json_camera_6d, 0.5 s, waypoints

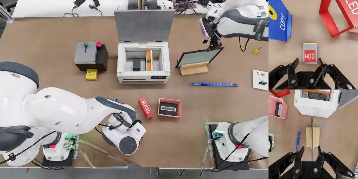R 431 -258 810, 3 35 94, -14 -93 35, 55. L -15 283 879, 2 17 98, 100 0 -2, 76. Camera 938, -2 -32 -95
{"right": {"position": [0.431, -0.258, 0.810], "rotation": [-0.989, 0.143, -0.022, -0.142, -0.927, 0.347], "gripper": 0.055}, "left": {"position": [-0.015, 0.283, 0.879], "rotation": [0.008, -0.985, 0.174, 1.000, 0.005, -0.019], "gripper": 0.076}}

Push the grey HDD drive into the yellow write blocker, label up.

{"right": {"position": [0.431, -0.258, 0.810], "rotation": [-0.989, 0.143, -0.022, -0.142, -0.927, 0.347], "gripper": 0.055}, "left": {"position": [-0.011, 0.288, 0.885], "rotation": [0.007, -0.982, 0.188, 0.999, 0.001, -0.033], "gripper": 0.076}}
